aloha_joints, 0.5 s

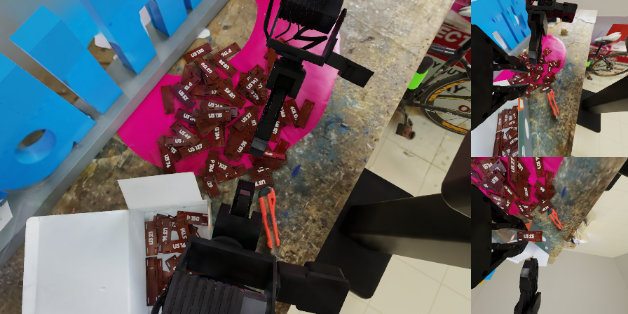R joints -63 -25 72 -93 31 -40 39, 339 172 200, -13 80 -59, -17 56 81, 27. L joints -75 97 -75 -119 -6 -50 -53, 311 270 242, 15 -47 -87, -27 83 -49, 32. Camera 305 315 753, 10 -18 -98, -85 -53 1
[-1.308, 1.697, -1.302, -2.078, -0.106, -0.870, -0.922, 0.31, -1.101, -0.437, 1.249, -1.624, 0.535, -0.704, 0.676, 0.26]

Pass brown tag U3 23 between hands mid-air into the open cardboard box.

[-1.114, 1.715, -1.177, -2.299, -0.168, -0.685, -0.761, 0.31, -1.093, -0.440, 1.241, -1.632, 0.533, -0.694, 0.674, 0.00]
